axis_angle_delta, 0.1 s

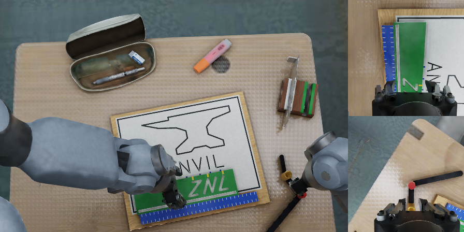R 304 -253 66, 5 4 -100, -54 84 1, 27. L 304 23 59, -1 -31 -95, 99 14 -5, 65. Camera 110 50 1324, 28 -1 -96, -4 -100 0

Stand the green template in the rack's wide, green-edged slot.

right gripper: 2.8
left position: 0.4 -0.3 -0.9; rotation: 0.15 -0.79 0.60 0.4; gripper: 6.5
